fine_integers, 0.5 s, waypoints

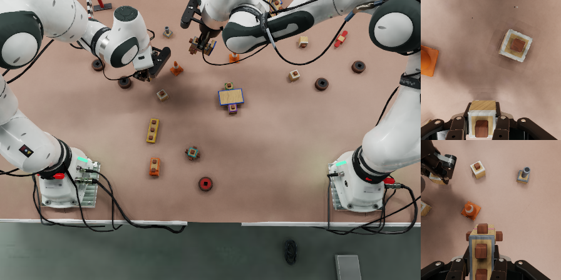R 430 49 152, 10 30 -95, 95 -32 0, 32. L 366 256 34, -2 1 -100, -88 47 2, 32. Camera -264 -1 1123, 31 1 -95, 1 -100 0
42998,4871,15192,-23731,-17115,-3938,3177,36611,25601,3426,16060,-26875,-202,3166

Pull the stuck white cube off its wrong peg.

42993,4938,15162,-23608,-17151,-3995,0,37609,25229,1121,16046,-27036,-203,1
